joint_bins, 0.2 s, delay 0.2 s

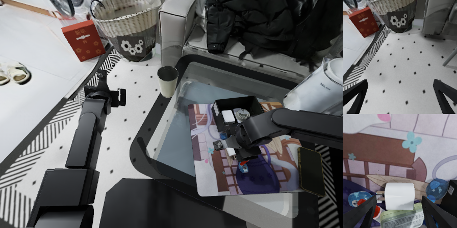R joints -46 48 89 -102 -33 38 60, 389 -215 34, 0 -1 -100, 97 22 0, 67. L joints 6 -8 1 86 0 0 -36, 611 279 72, 83 11 -54, 3 -99 -15, 99. Torso joints 200. Base. Camera 216 23 581, 50 0 -87, 2 -100 2

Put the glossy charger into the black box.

128 128 128 128 129 128 127 75 128 128 128 128 128 128 128 253 128 128 128 128
